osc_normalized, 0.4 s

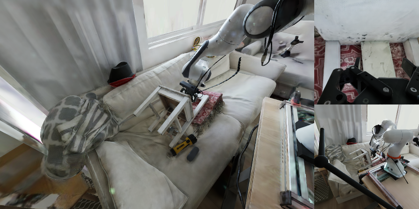R 598 -175 176, 11 38 -92, 98 -17 5, 88. Camera 322 482 825, 48 -54 -69, -78 -62 -7

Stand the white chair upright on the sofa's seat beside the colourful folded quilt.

[-0.007, 0.073, -0.222, -0.011, -0.020, 0.004, -1.00]
